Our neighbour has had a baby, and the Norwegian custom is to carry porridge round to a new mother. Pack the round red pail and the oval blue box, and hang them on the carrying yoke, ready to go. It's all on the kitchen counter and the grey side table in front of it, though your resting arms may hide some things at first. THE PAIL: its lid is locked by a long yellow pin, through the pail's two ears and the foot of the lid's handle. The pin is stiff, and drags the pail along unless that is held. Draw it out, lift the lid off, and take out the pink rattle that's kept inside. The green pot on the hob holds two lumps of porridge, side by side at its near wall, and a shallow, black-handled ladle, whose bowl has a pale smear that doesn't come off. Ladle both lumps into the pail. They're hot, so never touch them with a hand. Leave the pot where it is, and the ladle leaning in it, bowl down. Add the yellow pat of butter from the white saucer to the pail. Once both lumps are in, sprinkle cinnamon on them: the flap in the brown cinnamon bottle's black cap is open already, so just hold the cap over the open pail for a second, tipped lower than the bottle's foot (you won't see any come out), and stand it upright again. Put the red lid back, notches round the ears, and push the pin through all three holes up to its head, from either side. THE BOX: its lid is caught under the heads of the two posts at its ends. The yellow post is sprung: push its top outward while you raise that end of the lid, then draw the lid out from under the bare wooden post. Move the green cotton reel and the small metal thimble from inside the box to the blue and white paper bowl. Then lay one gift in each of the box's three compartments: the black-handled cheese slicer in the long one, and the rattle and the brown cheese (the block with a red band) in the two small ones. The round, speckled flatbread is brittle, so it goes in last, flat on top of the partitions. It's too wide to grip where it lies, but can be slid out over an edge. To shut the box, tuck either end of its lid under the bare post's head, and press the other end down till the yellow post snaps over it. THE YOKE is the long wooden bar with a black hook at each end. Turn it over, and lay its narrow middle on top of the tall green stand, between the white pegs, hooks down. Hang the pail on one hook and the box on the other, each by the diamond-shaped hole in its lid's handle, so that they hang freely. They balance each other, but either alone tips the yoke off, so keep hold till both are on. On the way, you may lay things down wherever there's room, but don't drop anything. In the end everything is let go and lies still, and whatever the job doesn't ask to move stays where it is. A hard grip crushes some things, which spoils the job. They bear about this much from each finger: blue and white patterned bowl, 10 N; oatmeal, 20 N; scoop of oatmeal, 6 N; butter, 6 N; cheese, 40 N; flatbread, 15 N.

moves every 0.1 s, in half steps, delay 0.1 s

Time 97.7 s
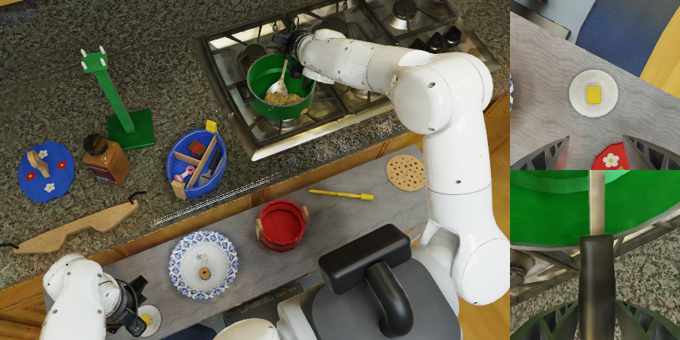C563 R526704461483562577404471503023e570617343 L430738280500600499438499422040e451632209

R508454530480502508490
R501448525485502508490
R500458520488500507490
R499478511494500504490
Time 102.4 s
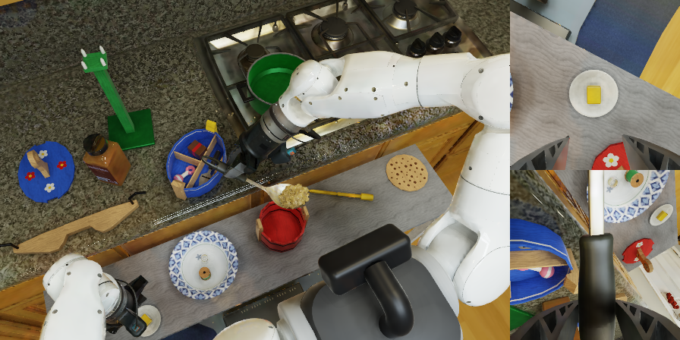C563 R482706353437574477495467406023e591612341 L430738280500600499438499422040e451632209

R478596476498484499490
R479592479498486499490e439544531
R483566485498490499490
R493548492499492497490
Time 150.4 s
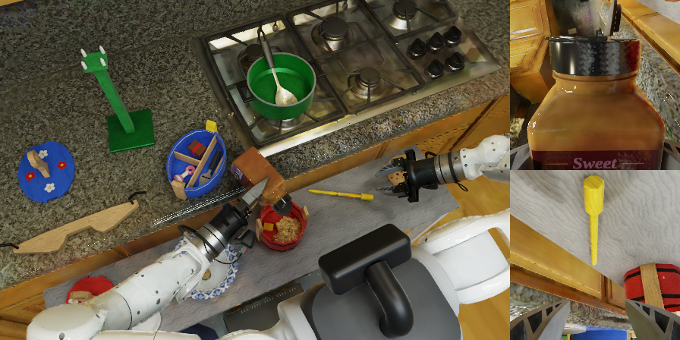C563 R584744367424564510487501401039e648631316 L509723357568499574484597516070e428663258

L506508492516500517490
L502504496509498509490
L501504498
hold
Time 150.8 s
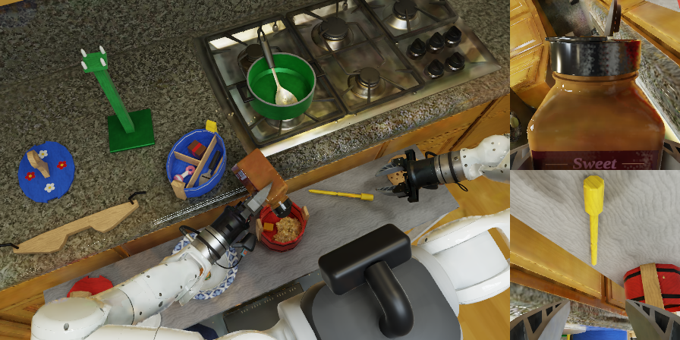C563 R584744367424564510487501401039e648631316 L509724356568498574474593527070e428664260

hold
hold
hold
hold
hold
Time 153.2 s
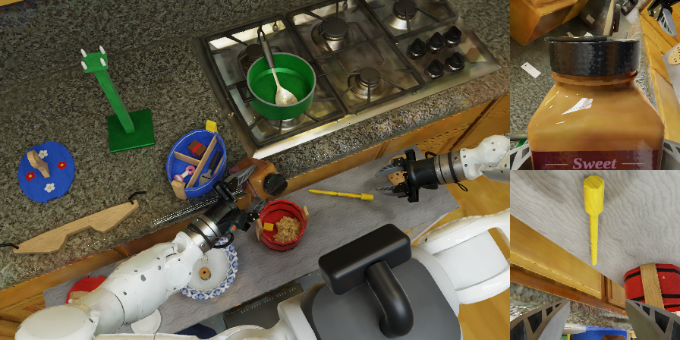C563 R584744367424564510487501401039e648631316 L505720360568506573549570448070e428655255

L457464506477494474490
L425448513487486481490
L403438518492482483490
L386428521494478484490
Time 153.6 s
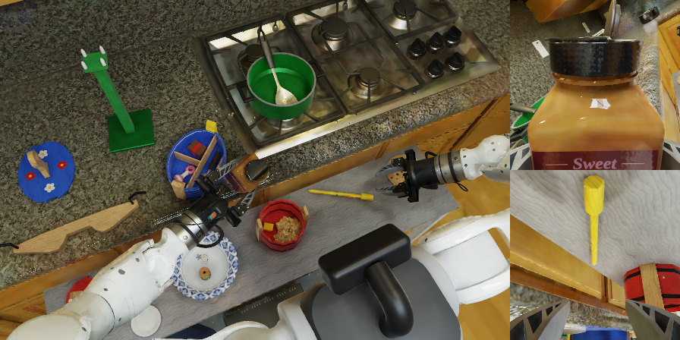C563 R584744367424564510487501401039e648631316 L494713362564505576565550442070e429649249

L383426522496478485490e507502415
L379430522496476485490e508518418
L376434523497474483490
L372452523495476482490
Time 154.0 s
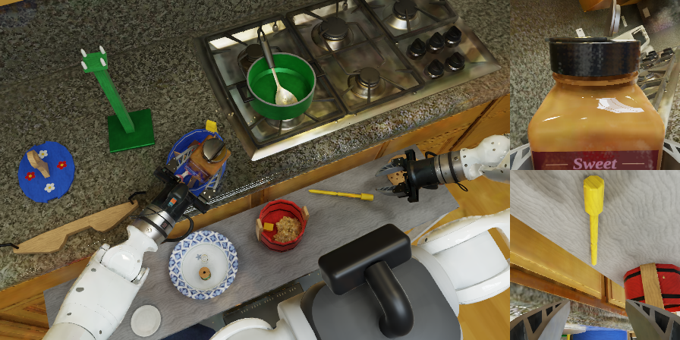C563 R584744367424564510487501401039e648631316 L471700366551503586579537451070e431649236

L368468522493476481490
L364492522492474483490e499518488
L365506522494474484490e496524498
L367526523494474484490
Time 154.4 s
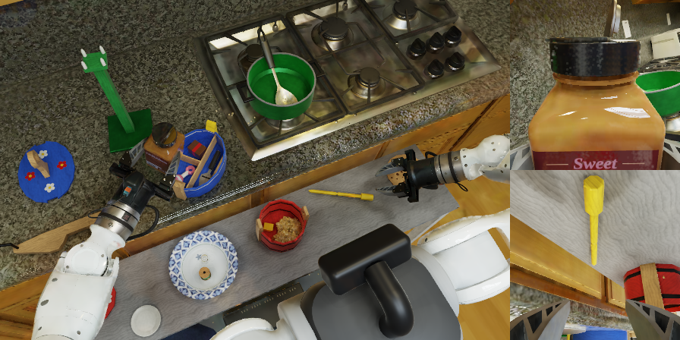C563 R584744367424564510487501401039e648631316 L445697370536503593591523465070e431649233

L373538521492476483490
L378550520492478483490
L380552520492478483490
L392552517493480488490
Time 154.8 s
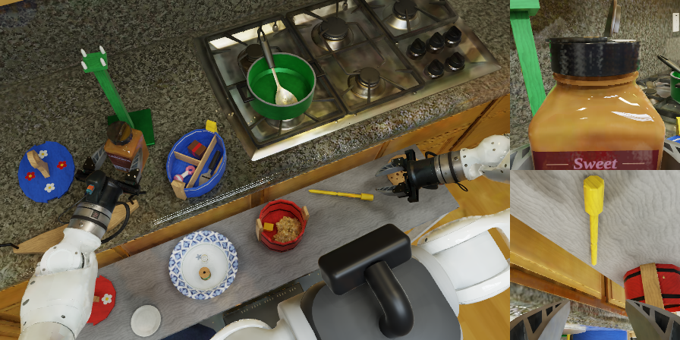C563 R584744367424564510487501401039e648631316 L419705375519505598598508480070e429652240

L404544516494482490490
L437540512496488494490
L461540508499492497490
L485540504
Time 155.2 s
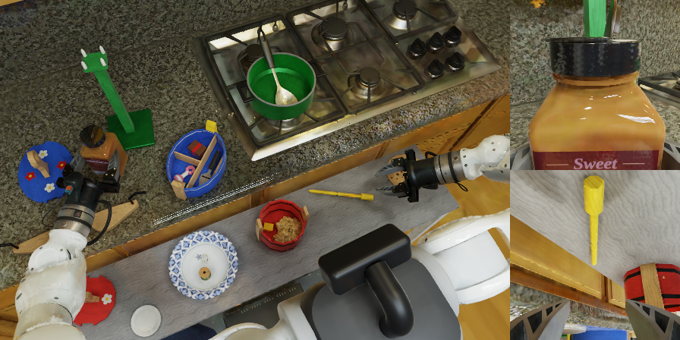C563 R584744367424564510487501401039e648631316 L403715377508508599600500492070e428655249

L493536501
L497526501
L496518500
L497504501
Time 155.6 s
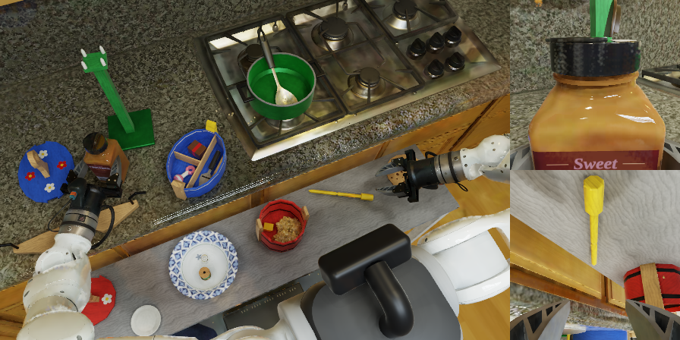C563 R584744367424564510487501401039e648631316 L402723378508508599600499492070e428658254

hold
hold
hold
L498502499500500500514
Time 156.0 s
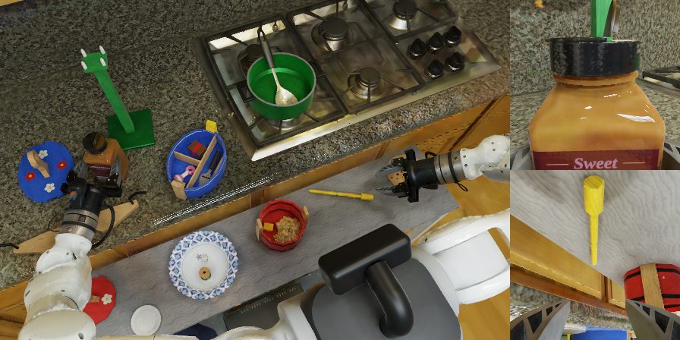C563 R584744367424564510487501401039e648631316 L402723378508508599600500492070e428659255

L498502499500500500514
L498500499500500500510
hold
hold
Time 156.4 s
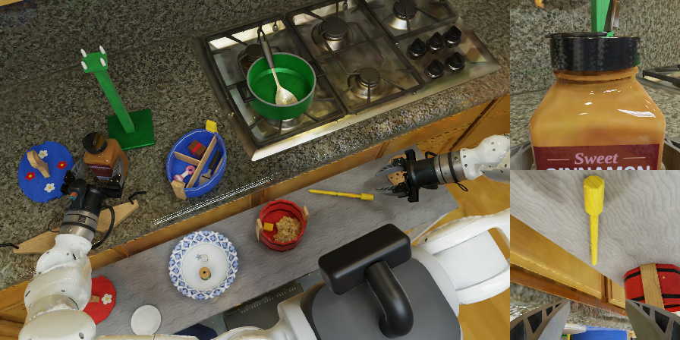C563 R584744367424564510487501401039e648631316 L401723378508508599600500492083e428659254

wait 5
L499498479
L497496459
L493500426496504503500
L493498404492508507500
L486508407480516519500
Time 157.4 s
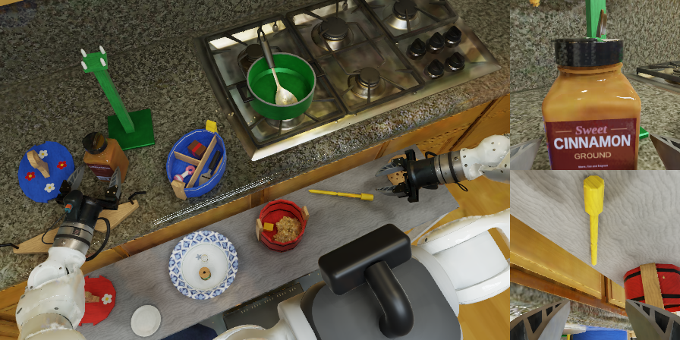C563 R584744367424564510487501401039e648631316 L401723367510510599599502489083e428658246

L489512424473524529500
L483510434469528536460e510488460
L481514433466530539460e507482477
L480512435466532539463
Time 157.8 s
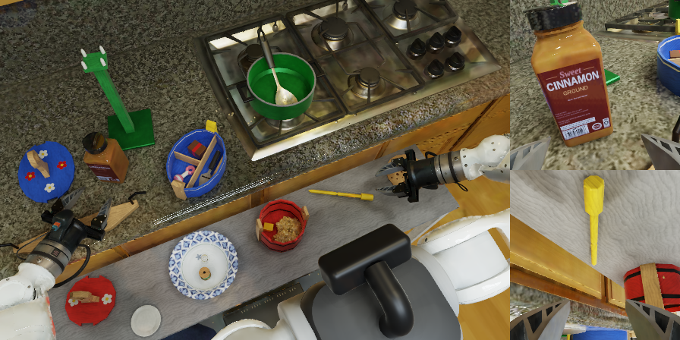C563 R584744367424564510487501401039e648631316 L400728350524535590593518468060e430655235

L483514434464532538482
L484520431461532539493
L485520429463532540500
L484520426463534540500
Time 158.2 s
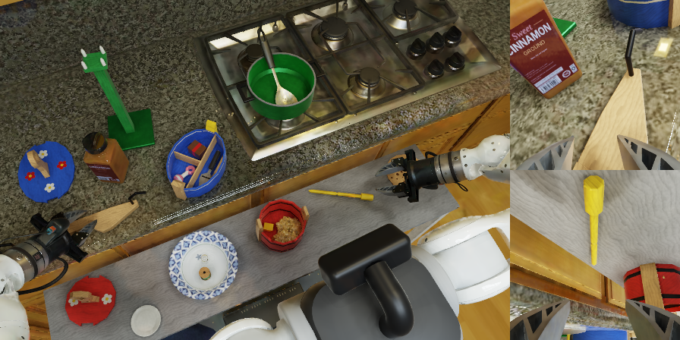C563 R584744367424564510487501401039e648631316 L397732336530565570575530441033e431647237

L488522423461534539500
L489522420461534539500
L492520419464534538500
L491522416462534537500
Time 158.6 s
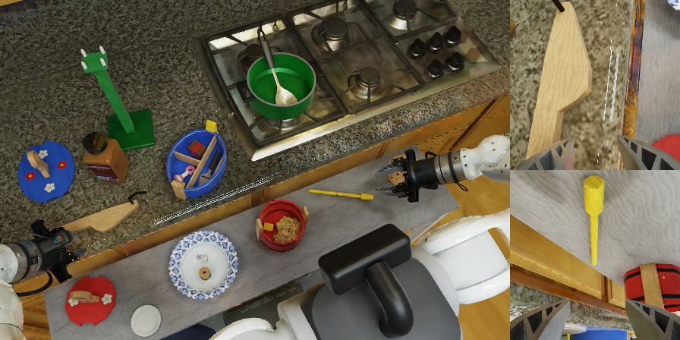C563 R584744367424564510487501401039e648631316 L394736319520589542548528417033e434635240

L494522415462534537500
L494522415462534537500
L496522414463532536500
L499530428469526527500
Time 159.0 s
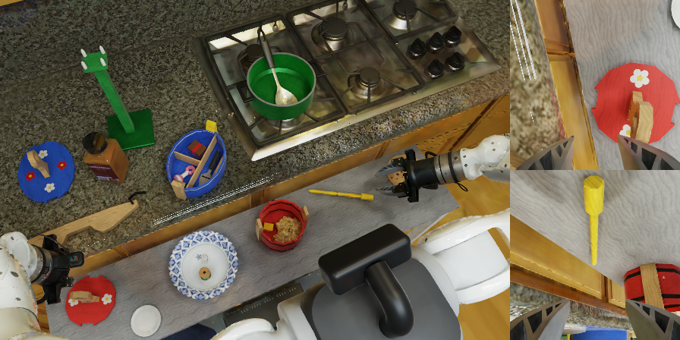C563 R584744367424564510487501401039e648631316 L390740301499599513519512403033e440624243

L502540444476522522500
L505542467486512511500
L510542485493504501500
L503526495
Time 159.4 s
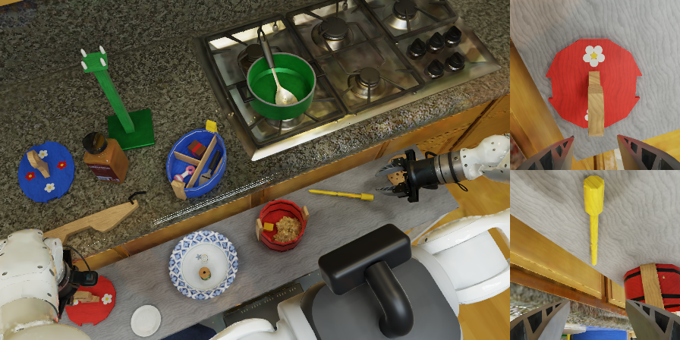C563 R584744367424564510487501401039e648631316 L390747292487599499506500400033e442621245

L503510499
hold
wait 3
L500518500502502501500
L499534502
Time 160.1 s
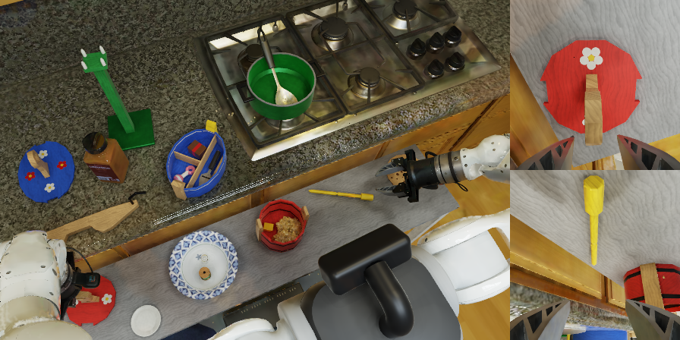C563 R584744367424564510487501401039e648631316 L390750292486599499506500400033e441622247

L504550500
L502554501
L503550499
L503546499
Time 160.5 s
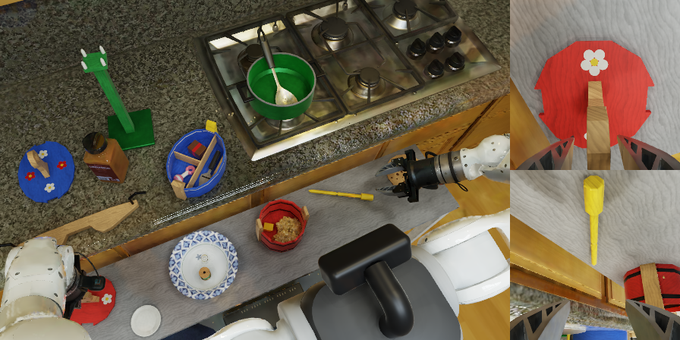C563 R584744367424564510487501401039e648631316 L390759292486599500505500400033e438627248

L500534500
L501524498
L500510500500500500468
L500504500500500500468
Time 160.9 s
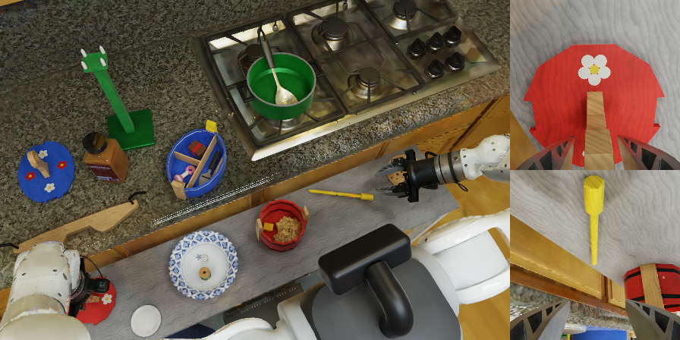C563 R584744367424564510487501401039e648631316 L390765292486599499505500400025e436630250

L500500500500500500482
L500500500500500500487
L500500500500500500487
L500500500500500500487
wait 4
L500480500
L502458501
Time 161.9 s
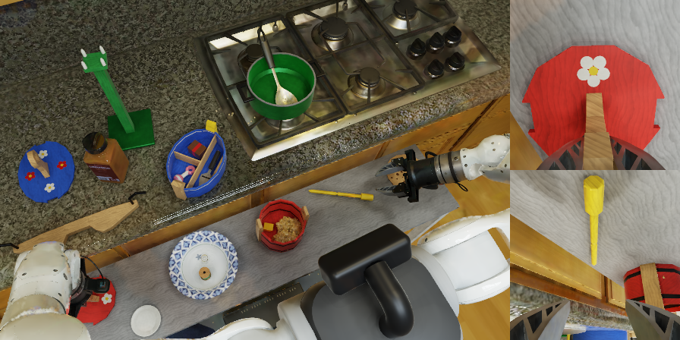C563 R584744367424564510487501401039e648631316 L390764292487599499505500400014e437629249

L522430510502508501490
L541412517502514501490
L571412527500522500490
L592420535500528500490
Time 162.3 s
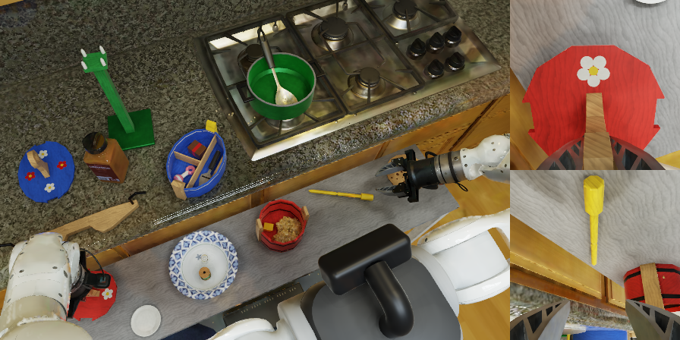C563 R584744367424564510487501401039e648631316 L396751295486599501499501400014e442621246

L611428542500532500490
L613432542500532500490
L618444545500534500490
L622456547500536500490
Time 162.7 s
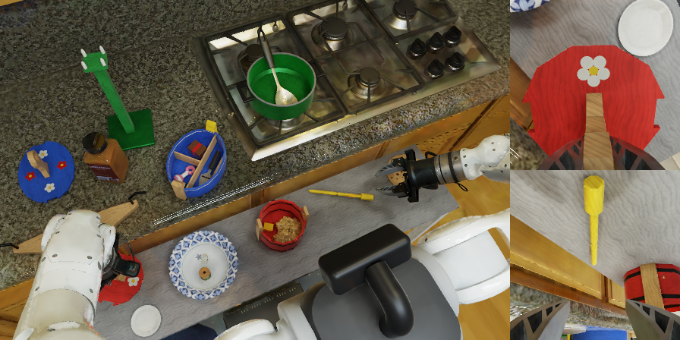C563 R584744367424564510487501401039e648631316 L417737303487599503477500403014e453610243

L625470548500538500490
L625478548502538501490
L628488547502538501490
L628494547500538500490e530478543
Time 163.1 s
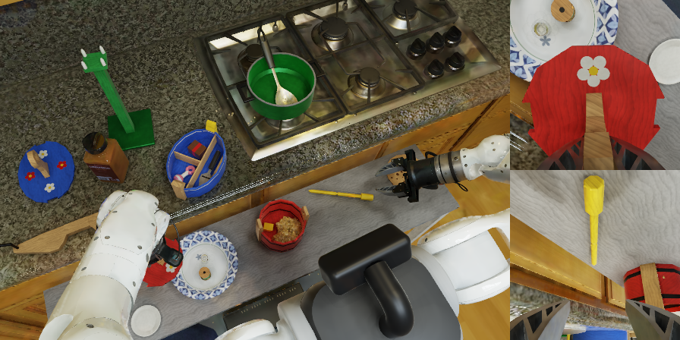C563 R584744367424564510487501401039e648631316 L442731313488599507453501412014e459605245

L631500547498540499490e532478557
L628500547499540502490
R500520500 L628500547499540502490
R502538501 L629500546500540500490
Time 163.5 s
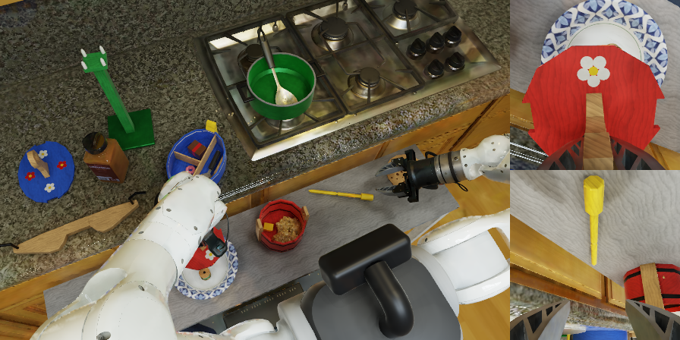C563 R584744367424564510487501401039e648632316 L468731323490599510432501427014e466601255

R500554500 L630502548500538500490
R499560502 L629500550500538500490
R500554500e505540527 L629500550500538500490
R500546500e503534521 L630500548500538500490
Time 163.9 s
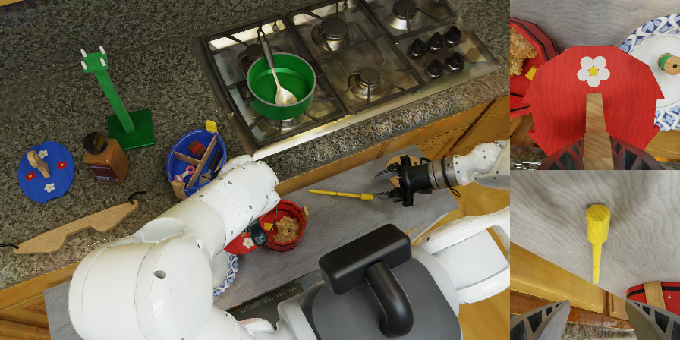C563 R584754367424564510487501401039e650639319 L493731332493599512415500448014e474600269

R500526500 L617500542500536500490
R500508500 L604498538501530498490
L571498527501520498490
L547500518500514500490e533502520
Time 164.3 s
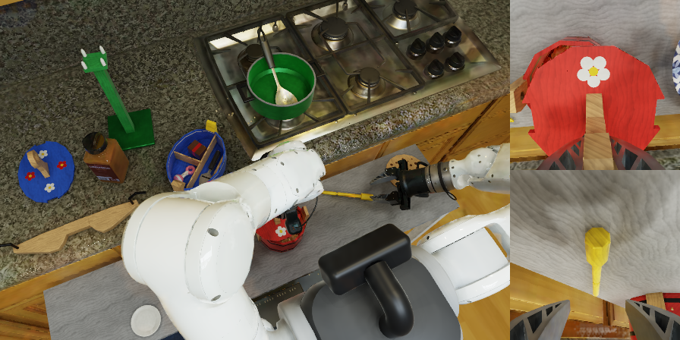C563 R584759367424564510487501401039e651643322 L515731340496599514405501468014e483601280

L523500508500508500490e523500508
L507500503
hold
hold
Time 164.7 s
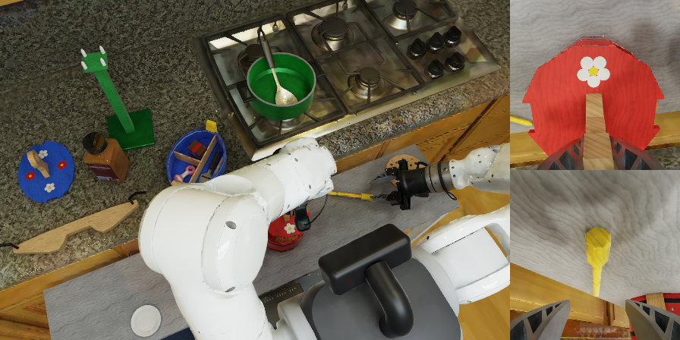C563 R584759368424564510487501401039e651643322 L520731342497599514404501472014e487601283

hold
R498520499 L497512501499500502490
R496538498 L497526501498500504490
R496550498 L498532499
R498554499 L501530498
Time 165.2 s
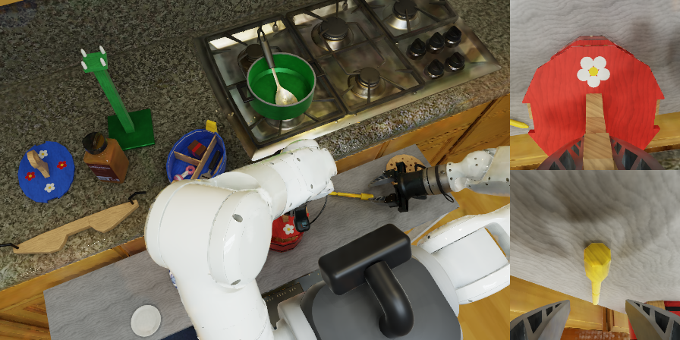C563 R584763367424564510487501401039e652647323 L519734342496599513404500473014e488602285

R500544500 L499528497
R498530499 L499528497
R499514502500502500466 L499532497
R500504500500500500466 L499534497
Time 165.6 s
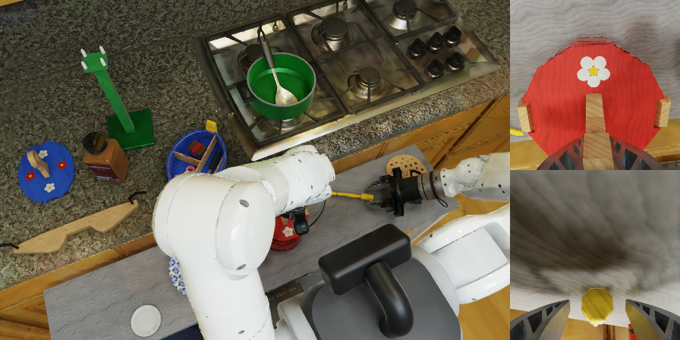C563 R584771367424564510487501401032e653654324 L519739342496599513404500473014e489604288

R500502500498500499480 L499530497
R500502500498500499488 L499526497
R500502500500500500488 L499514497
R500502500500500500488 L499506497
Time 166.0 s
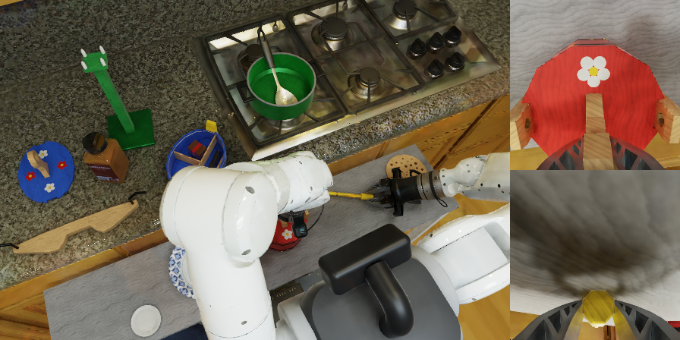C563 R584771367424564510487500401018e653654324 L519744342496599513404500473014e490606292

hold
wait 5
R501482498
R501464498
R501430494500484500490
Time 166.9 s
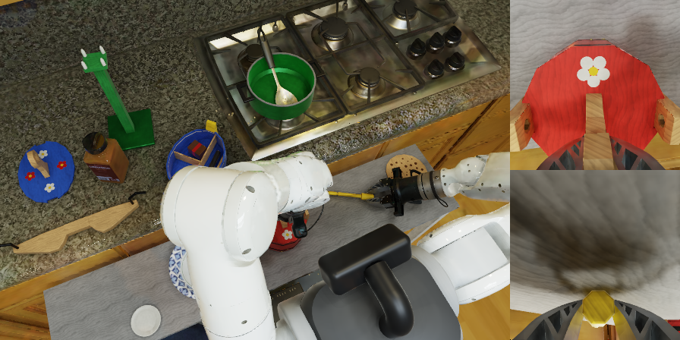C563 R584769367424565510487500401018e652652324 L519744342496599513404500473014e490606292

R500408487502470501490
R501408489504458502490
R500422482504452502490
R495446491504460502490
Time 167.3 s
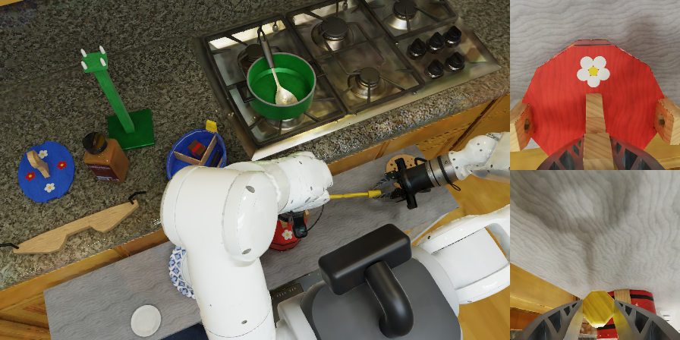C563 R584754362424564491510498401018e651644322 L519744342496599513404500473014e490606292

R494464495504470502490
R485490495504484502490e498506510
R479506497504494502490e498506510
R486508493
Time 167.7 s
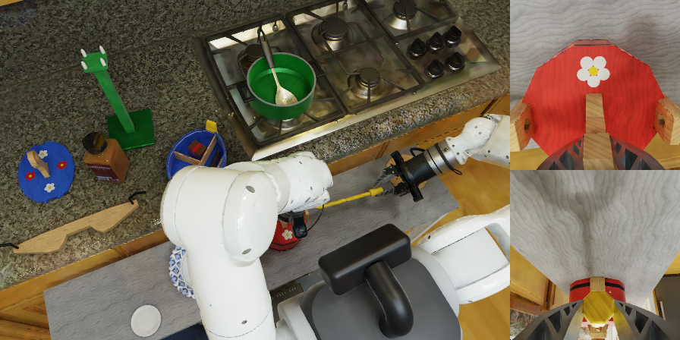C563 R583749361426564479527500404018e651645323 L519744342496599513404500473014e490606292

R493500497
hold
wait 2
R490500498500500504490
R481502493498502508490
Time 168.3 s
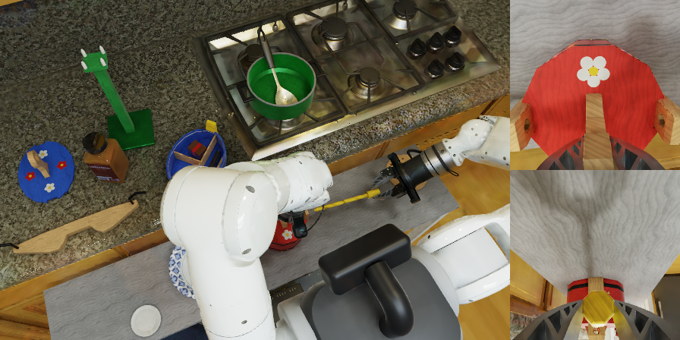C563 R582750360426564479528501404018e651646324 L519744342496599513404500473014e490606292

R476502491
R475500488
R474500490
R475498492
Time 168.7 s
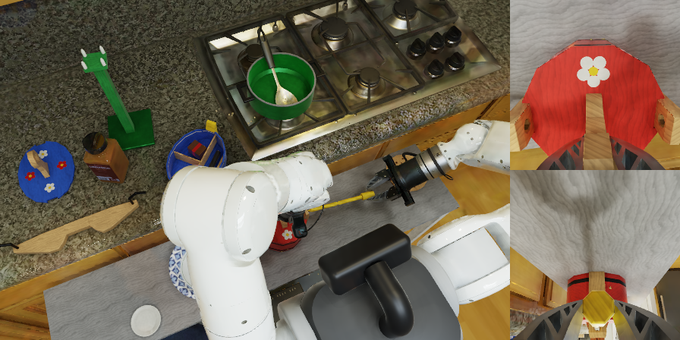C563 R577750359424562479527500404018e651647324 L519744342496599513404500473014e490606292

R485498495
R492498498
hold
hold
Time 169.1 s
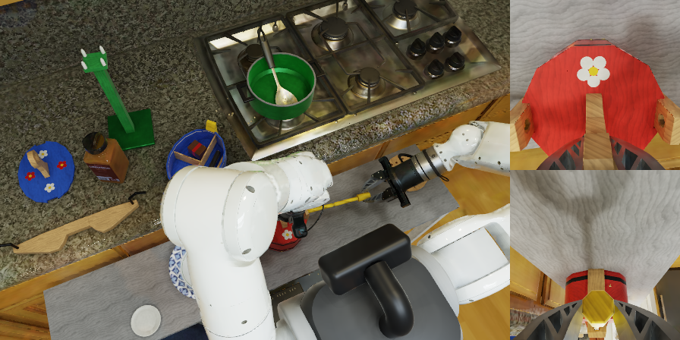C563 R575750358424561479527500404018e651647324 L519744342496599513404500473014e490606292

hold
R488498497
R478500494
R460498490
R449498487
R442496483
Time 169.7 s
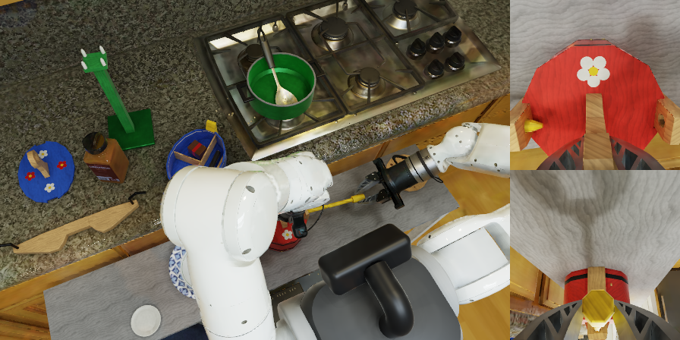C563 R570750357424562479527500404018e651648324 L519744342496599513404500473014e490606292

R442496483
R442496482
R442496483
R442496483
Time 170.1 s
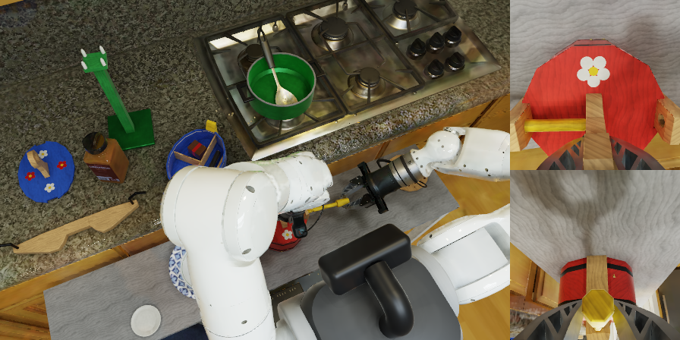C563 R559751354425562479527500404018e652651325 L519744342495599513404499472014e490606292

R433494477 L504504497
R431492474497498505490 L509504495
R434492475 L511504496
R443494480 L510502498
